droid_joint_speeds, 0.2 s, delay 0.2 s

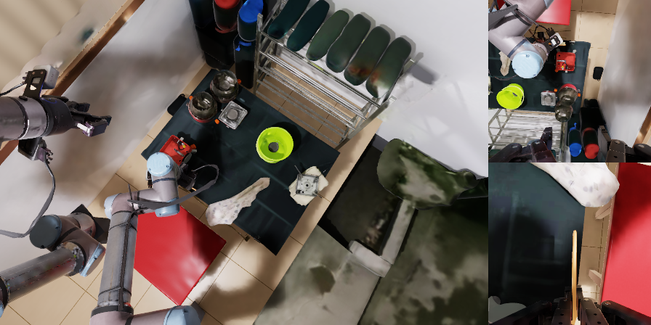R joints -33 -116 -93 -62 90 -49, 456 144 87, 0 -1 -100, -96 -28 1, 7. L joints -77 -75 -70 -98 91 -1, 439 270 612, 45 12 -88, -26 97 0, 60. Camera 508 -178 1299, 15 16 -98, 72 -69 0

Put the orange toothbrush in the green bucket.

[-0.01, -0.01, 0.00, 0.01, 0.00, 0.02, 1.00, 0.00, 0.00, 0.00, 0.00, 0.00, 0.00, 0.31]
